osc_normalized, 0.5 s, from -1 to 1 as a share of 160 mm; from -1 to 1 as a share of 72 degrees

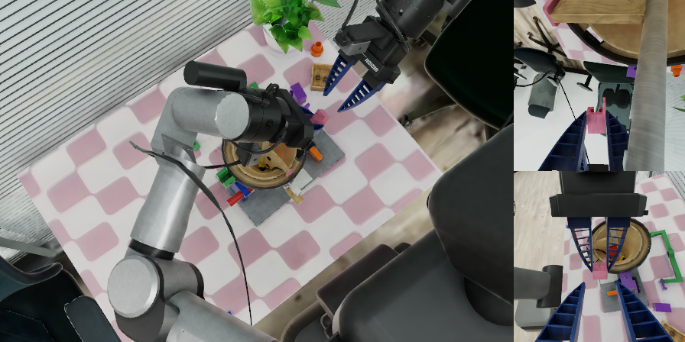R 350 -120 286, -11 74 -66, 97 -6 -24, 40. L 346 -71 256, -23 -67 -71, 97 -7 -25, 23. Camera 153 208 1120, 20 -15 -97, -59 -81 0

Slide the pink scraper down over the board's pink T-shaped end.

[-0.009, 0.083, -0.100, 0.002, 0.000, 0.001, 0.20, 0.001, 0.003, -0.005, 0.001, 0.001, 0.003, 1.00]
